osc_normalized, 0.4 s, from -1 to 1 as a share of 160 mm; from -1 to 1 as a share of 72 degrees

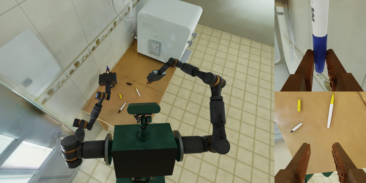R 532 -92 196, -9 52 -85, 43 -75 -50, 23. L 651 254 239, 99 7 -9, -8 100 -4, 12. Camera -119 46 1204, 49 -3 -87, -5 -100 1

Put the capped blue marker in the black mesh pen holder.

[0.000, 0.000, 0.000, 0.000, 0.000, 0.000, 0.34, -0.006, 0.016, -0.023, 0.014, -0.004, 0.003, 1.00]
